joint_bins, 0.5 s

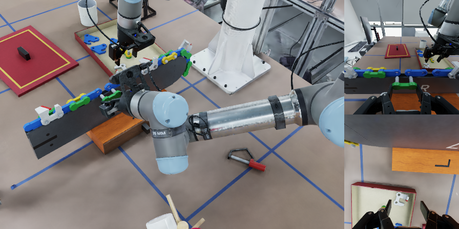R joints 29 -59 108 -105 107 -26, 389 -183 106, 1 -14 -99, 100 3 1, 76. L joints -47 -141 -49 -185 -134 -11, 581 22 184, -1 -82 -57, -100 0 1, 64. Camera 936 621 904, -47 -46 -75, -75 66 7

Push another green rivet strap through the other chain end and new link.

127 132 120 119 127 142 221 128 128 128 128 128 128 69
